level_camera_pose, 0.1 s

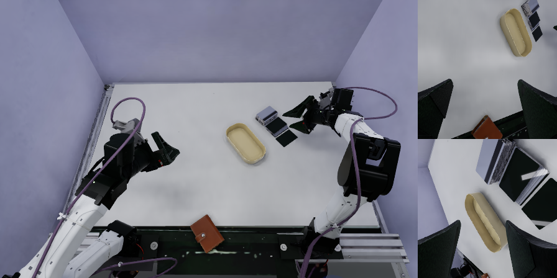R 304 766 573, -53 58 62, 54 79 -28, 59. L -157 675 372, 40 50 77, 82 -57 -5, 86. Camera 885, -2 84 53, 100 2 0
R576691393447558562554579472059 L461669343540550577582443495086

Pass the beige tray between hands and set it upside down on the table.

R569690390449567554573567487042
